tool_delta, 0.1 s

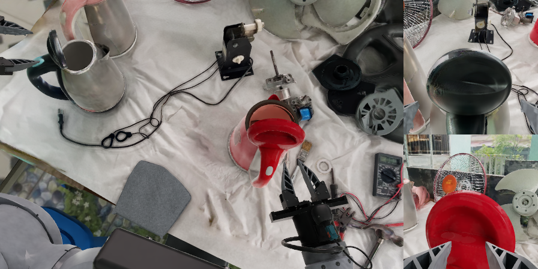R 178 621 140, -20 13 97, 98 -1 20, 26. L -399 658 430, 77 56 30, 35 2 -94, 82. Camera 942, 0 95 31, 100 0 0

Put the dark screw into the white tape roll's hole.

R500500500500500500500 L503500485500497500501
